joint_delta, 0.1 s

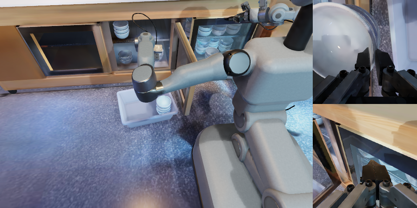R joints -132 -39 98 116 106 -12 19, 574 6 625, 68 61 -41, 67 -74 0, 0. L joints 101 -13 -63 -99 11 1 55, 464 527 393, 50 -1 -86, -86 4 -50, 8. Camera -556 560 1198, 63 -6 -77, -10 -100 0

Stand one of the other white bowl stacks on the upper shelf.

L470515489514488508459492
